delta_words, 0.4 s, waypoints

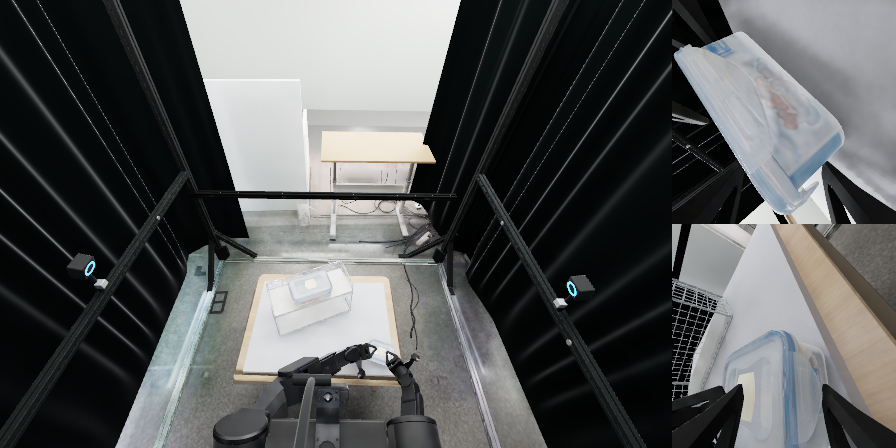R 289 1367 484, -29 45 85, 58 79 -22, 56. L 196 1371 519, 79 48 38, -58 79 21, 57. Camera 1412, 1 71 71, 100 -2 0

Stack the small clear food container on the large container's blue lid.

R left 6 up 1 away 6 ccw 1 close 27 L left 5 away 6 tipaway 0 close 25
